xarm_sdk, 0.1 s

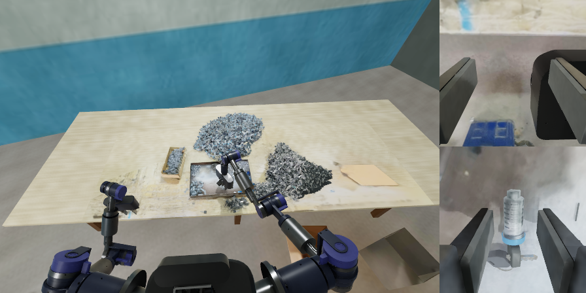R 618 -109 26, 1 0 -100, 85 53 1, 29. L 423 460 124, 3 -2 -100, 0 -100 2, 49. Camera -100 -60 1252, 67 -2 -75, -6 -100 -2
right.set_servo_cartesian([617.9, -109.4, 26.3, 179.5, 0.1, 122.3])
right.set_gripper_position(271)
left.set_servo_cartesian([423.4, 460.2, 123.6, 178.8, -1.8, -0.2])
left.set_gripper_position(461)

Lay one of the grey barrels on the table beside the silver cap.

right.set_servo_cartesian([617.8, -109.4, 26.3, 179.5, 0.1, 122.3])
right.set_gripper_position(260)
left.set_servo_cartesian([423.5, 460.2, 123.7, 178.8, -1.8, -0.3])
left.set_gripper_position(453)
